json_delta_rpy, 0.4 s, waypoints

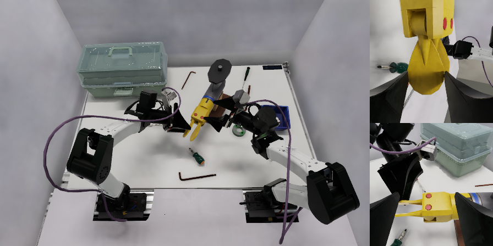R 288 -64 255, 48 87 11, 87 -48 -3, 81. L 266 36 153, 8 -92 -39, -25 -40 88, 52. Camera -167 25 946, 50 2 -87, -1 -100 -2

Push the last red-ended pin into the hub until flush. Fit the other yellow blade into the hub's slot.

{"right": {"position": {"x": 0.1, "y": -0.1, "z": 2.0}, "rotation": {"roll": -0.1, "pitch": -0.1, "yaw": -0.1}, "grip": 1.00}, "left": {"position": {"x": 1.6, "y": 0.7, "z": -0.8}, "rotation": {"roll": -0.9, "pitch": 0.6, "yaw": 0.7}, "grip": 1.00}}
